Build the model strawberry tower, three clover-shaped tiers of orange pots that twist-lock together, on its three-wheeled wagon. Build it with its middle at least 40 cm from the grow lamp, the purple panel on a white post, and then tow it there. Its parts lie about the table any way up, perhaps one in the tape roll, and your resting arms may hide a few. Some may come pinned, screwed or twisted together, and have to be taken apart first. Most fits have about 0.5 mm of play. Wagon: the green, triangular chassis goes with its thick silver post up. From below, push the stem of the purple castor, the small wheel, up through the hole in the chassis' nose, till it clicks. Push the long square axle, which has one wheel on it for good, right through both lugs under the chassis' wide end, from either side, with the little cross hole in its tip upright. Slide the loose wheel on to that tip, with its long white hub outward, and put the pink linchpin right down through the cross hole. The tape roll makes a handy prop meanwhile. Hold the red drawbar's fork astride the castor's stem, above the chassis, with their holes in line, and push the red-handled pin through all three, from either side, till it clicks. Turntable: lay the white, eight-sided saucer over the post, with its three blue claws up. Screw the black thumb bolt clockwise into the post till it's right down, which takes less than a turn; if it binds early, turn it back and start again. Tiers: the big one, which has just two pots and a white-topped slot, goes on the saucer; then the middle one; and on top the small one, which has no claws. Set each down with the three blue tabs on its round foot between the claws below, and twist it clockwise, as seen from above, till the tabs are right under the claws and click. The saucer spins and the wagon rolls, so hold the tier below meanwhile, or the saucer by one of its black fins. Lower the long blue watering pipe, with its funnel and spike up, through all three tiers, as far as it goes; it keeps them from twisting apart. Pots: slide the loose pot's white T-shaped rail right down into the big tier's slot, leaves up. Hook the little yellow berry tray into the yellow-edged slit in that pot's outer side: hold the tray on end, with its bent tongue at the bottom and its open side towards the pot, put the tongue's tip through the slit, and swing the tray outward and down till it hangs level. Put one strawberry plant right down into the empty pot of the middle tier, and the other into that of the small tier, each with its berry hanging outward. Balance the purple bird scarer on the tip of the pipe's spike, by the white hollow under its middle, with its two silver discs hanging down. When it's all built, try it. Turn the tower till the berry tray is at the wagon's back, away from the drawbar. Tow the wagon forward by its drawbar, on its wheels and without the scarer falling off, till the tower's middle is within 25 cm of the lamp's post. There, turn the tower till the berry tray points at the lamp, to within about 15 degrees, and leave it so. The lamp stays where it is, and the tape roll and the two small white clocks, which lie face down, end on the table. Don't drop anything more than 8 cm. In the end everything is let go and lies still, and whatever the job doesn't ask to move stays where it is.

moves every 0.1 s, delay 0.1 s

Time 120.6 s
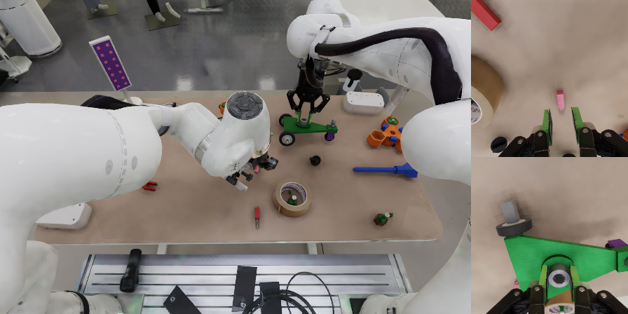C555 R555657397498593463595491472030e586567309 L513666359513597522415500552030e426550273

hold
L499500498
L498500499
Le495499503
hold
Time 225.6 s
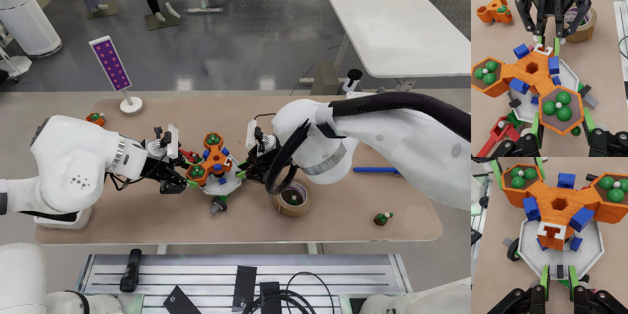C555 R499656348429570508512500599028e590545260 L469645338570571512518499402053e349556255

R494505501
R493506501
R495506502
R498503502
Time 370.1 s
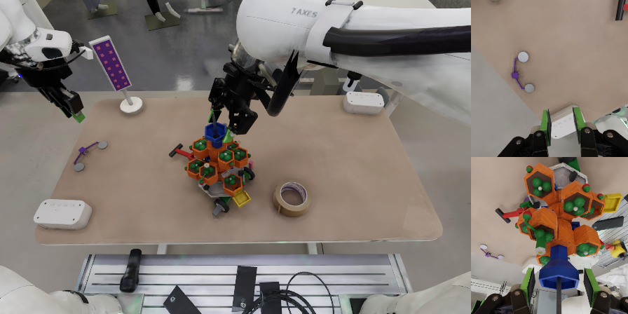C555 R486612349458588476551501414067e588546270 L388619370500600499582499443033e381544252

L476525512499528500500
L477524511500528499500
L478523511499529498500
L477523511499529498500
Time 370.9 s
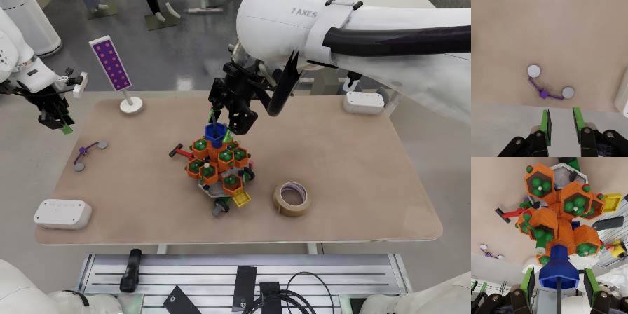C555 R486612349458588476551501414067e588546270 L370639378503600495510495401033e383544266

L478525512500528496500
L479526512501528495500
L480529511502525495500
L481530510502522495500
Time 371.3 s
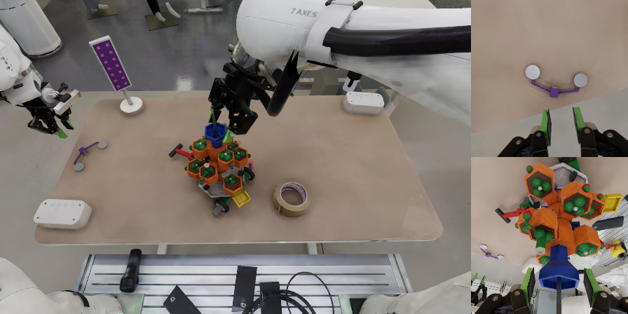C555 R486612349458588476551501414067e588546270 L361649382507600494469496405033e388545277

L487529508502517497500
L492527506501514497500
L498522503501508498500
L499520501501503499500
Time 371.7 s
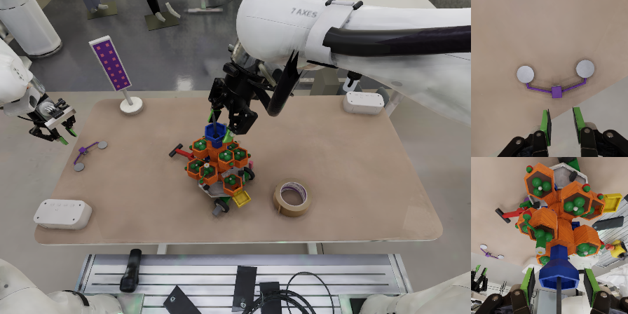C555 R486612349458588476551501414067e588546270 L357661384511599493451499413033e393547285

L501511501
L501504500
hold
hold
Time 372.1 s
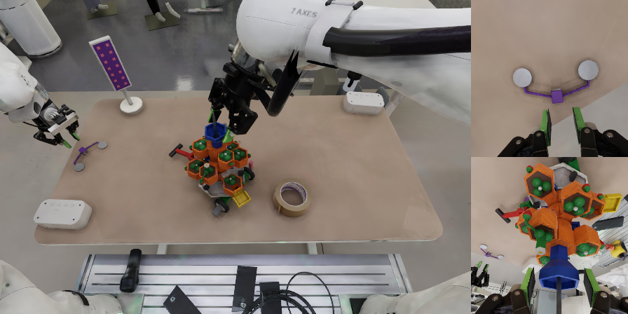C555 R486612349458588476551501414067e588546270 L357663384510599494450500413033e394548288

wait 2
L503507500
L505513501501500501500
L504512501
L502511501
L501509500
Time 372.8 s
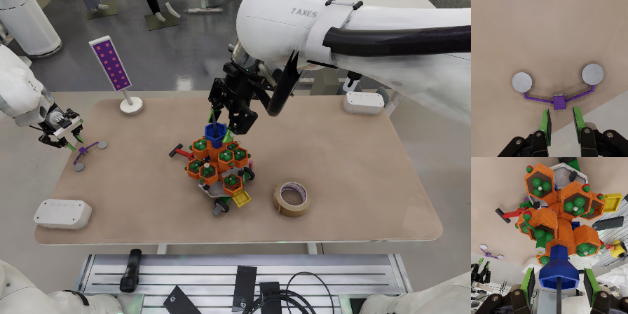C555 R486612349458588476551501414067e588546270 L359667384510599495450500413033e395549289

L502511500
L502511501
L501505501
L499506501
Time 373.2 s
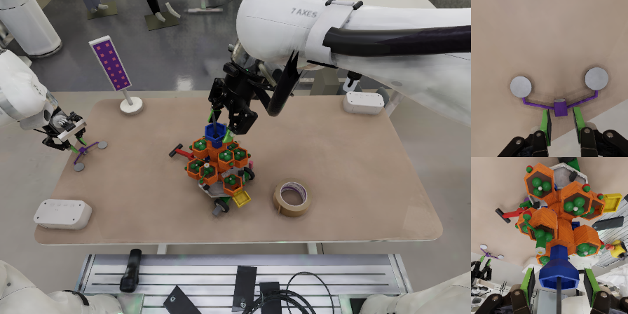C555 R486612349458588476551501414067e588546270 L360671384509599495450500413033e396549290

L500507500
L500509500
L501507501
L500503501
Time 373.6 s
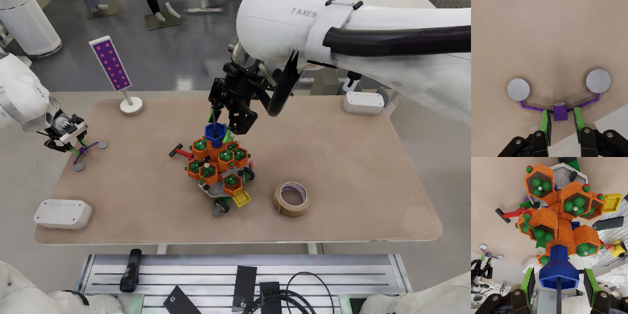C555 R486612349458588476551501414067e588546270 L360673384510599495450500413033e396550291

Le496499499
hold
hold
hold
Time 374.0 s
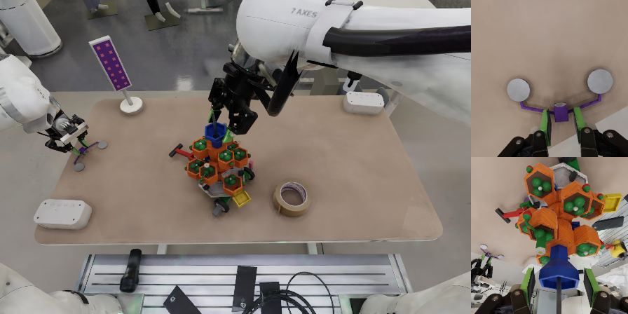C555 R486612349458588476551501414067e588546270 L359673384510599495450501413033e395550291

hold
hold
hold
hold
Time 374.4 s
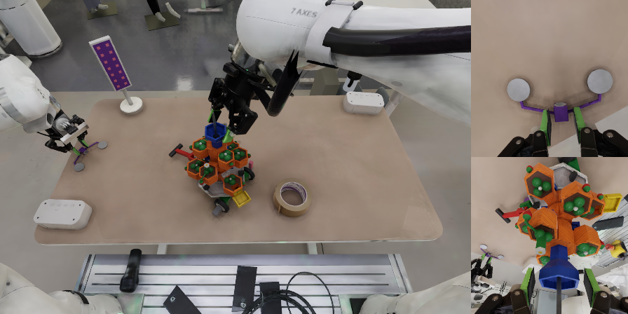C555 R486612349458588476551501414067e588546270 L360673384510599495450500413033e395550291

hold
hold
hold
L500500500501500500467
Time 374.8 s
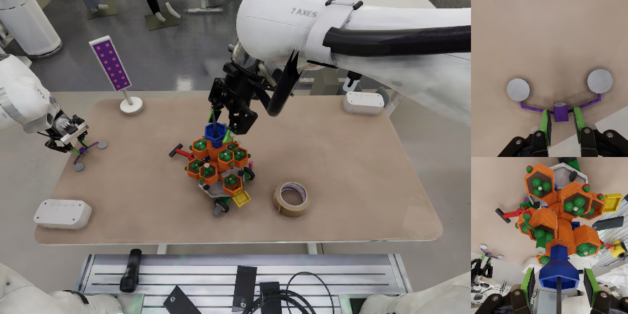C555 R486612349458588476551501414067e588546270 L360673384509599495450500413033e395550291

L500500500501500500467
L500500499500500500469
L500500500500500500479
L500500501500500500482
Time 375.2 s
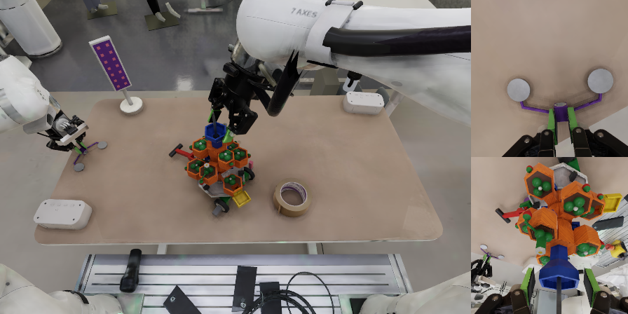C555 R486612349458588476551501414067e588546270 L360673384509599496450501413018e395549290

L500500501500500500482
L500500501500500500482
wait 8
R506487504 L500485500
R513473507 L500469500
R523457511500500499500 L511454495495494503490
R527452511501500497500 L521452491491488506490
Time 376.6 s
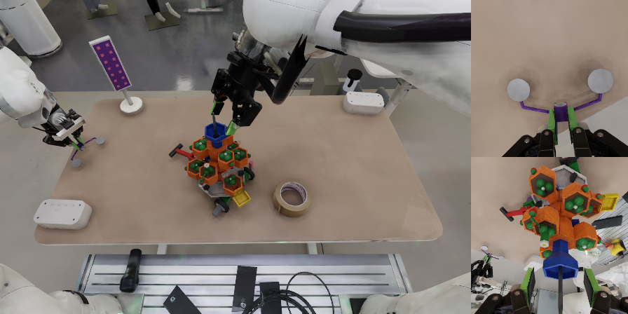C555 R491603352458588477551502414067e589546270 L361663384510599494453499412018e394548286

R531452512503501494500 L535459490488485509490
R535454511505501491500 L538466489488484509490
R542466511507501488500 L539472487487483510490
R548475511508501487500 L539472489487482510490
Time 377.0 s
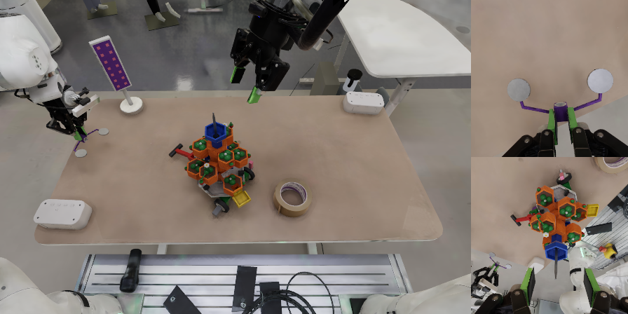C555 R505585357468593483550502414067e590546269 L376648379500598478476479405018e394546282

R547506509508501488500 L539473489486481510490
R545528507507500489500 L537474490485480510490
R537550504505500490500 L537475490485479510490
R531553503505500492500 L536474492485479511490
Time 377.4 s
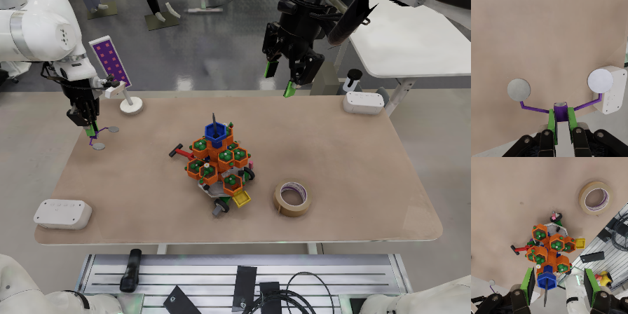C555 R524593360485599492550501413067e593545263 L392638374495590458509458410018e401549287

R527556501504499494500 L536474491485479511490
R526557501504499495500 L536475491485479510490
R523556501504500495500 L536475492485479510490
R520553501504500495500 L535475492485479510490
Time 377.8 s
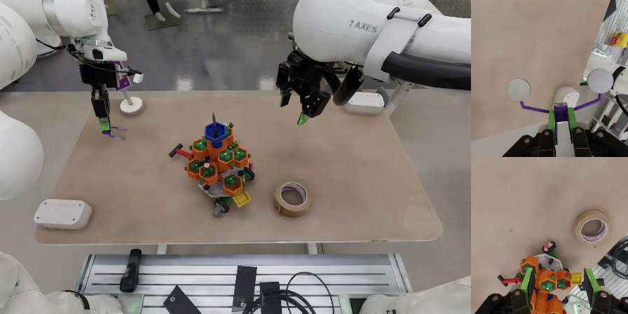C555 R534616361494600496551500414067e595544258 L408628369498578438542444428018e410555298

R516545499503499496500 L535474493484478511490
R514538499502499497500 L535475492484478511490e504519525
R511528500 L535475493485478510490e500516521
R509525499501500498500 L535475493485478510490
